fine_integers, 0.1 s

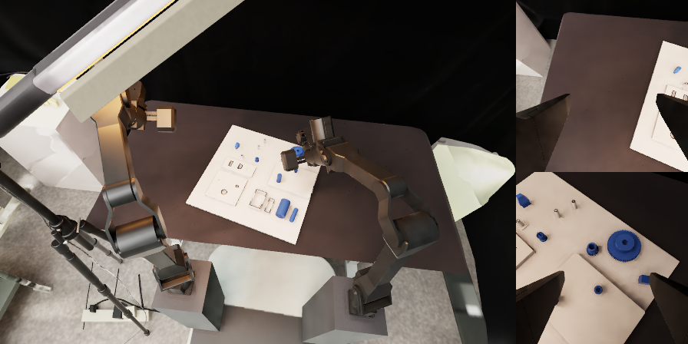R 416 -66 114, 58 27 -77, 41 -91 -1, 79. L 335 378 284, 58 7 -81, 12 -99 0, 79. Camera -165 42 848, 56 3 -83, 11 -99 3
41572,-6642,11419,-27578,-5920,-9857,7940,33489,37814,28415,-29486,-1756,-9543,7949

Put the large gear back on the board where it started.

36395,-7009,15369,-26929,-6439,-10566,7908,33482,37813,28398,-29488,-1765,-9540,7981
